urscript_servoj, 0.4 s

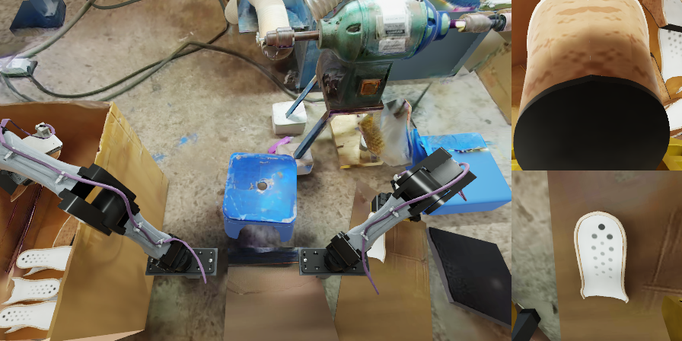R joints -55 118 60 -40 -6 -45, 178 -459 153, 1 18 -98, -19 -97 -18, 93. L joints 66 101 109 -71 9 106, 193 595 472, 33 33 -88, -59 -66 -47, 50. Camera -182 5 1137, 47 0 -88, 0 -100 0
servoj([-0.9663, 2.0585, 1.0424, -0.6975, -0.1057, -0.7894]) # right
rq_move(1) # right
servoj([1.1488, 1.7634, 1.8983, -1.2402, 0.1619, 1.8413]) # left
rq_move(119) # left

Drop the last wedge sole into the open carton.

rq_move(0) # right
servoj([1.1609, 1.7650, 1.8272, -1.1678, 0.1136, 1.8595]) # left
rq_move(231) # left
